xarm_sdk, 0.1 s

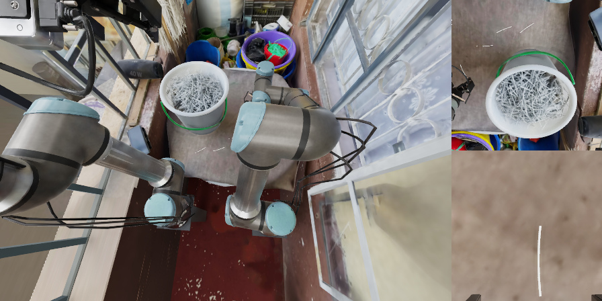R 582 -157 53, 0 1 -100, -29 96 1, 88. L 258 142 714, 47 2 -88, -1 100 2, 88. Camera -21 -46 907, 38 5 -93, 7 -100 -3
right.set_servo_cartesian([581.5, -156.6, 52.9, 179.6, 0.2, -163.1])
right.set_gripper_position(850)
left.set_servo_cartesian([258.0, 142.1, 714.4, 178.8, 28.0, 179.8])
left.set_gripper_position(850)

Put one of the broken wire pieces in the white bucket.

right.set_servo_cartesian([584.3, -151.4, 45.5, 179.7, -0.1, -162.7])
